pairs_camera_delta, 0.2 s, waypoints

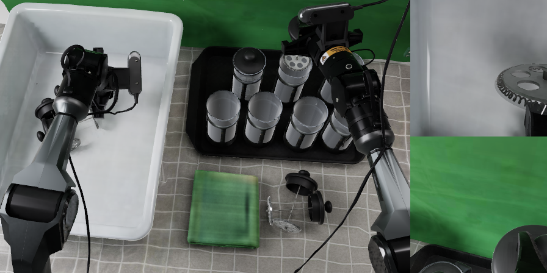R 198 -217 905, -16 -66 74, 98 -17 7, 26. L -222 -101 1035, -8 10 99, 3 100 -9, 4. Camera 1014, 0 -42 -91

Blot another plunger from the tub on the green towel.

R: grip=-26 | L: position x=+1 y=-4 z=-10 rotation rx=+0.5 ry=+0.0 rz=+0.0 grip=-4
